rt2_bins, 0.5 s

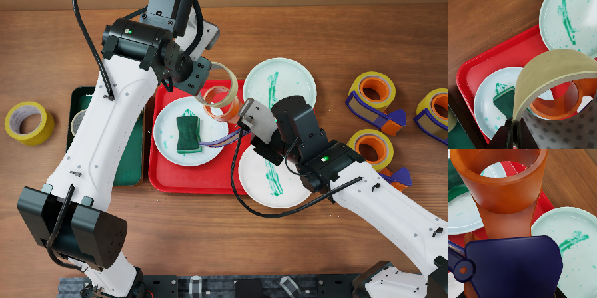R 336 -32 152, 60 38 -70, 75 -57 34, 39. L 401 106 252, 35 -21 -91, -50 -87 1, 5. Camera 27 36 890, 33 1 -94, 0 -100 -2

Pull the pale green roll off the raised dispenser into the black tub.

0 128 128 128 128 128 128 255 128 128 128 128 128 128 255
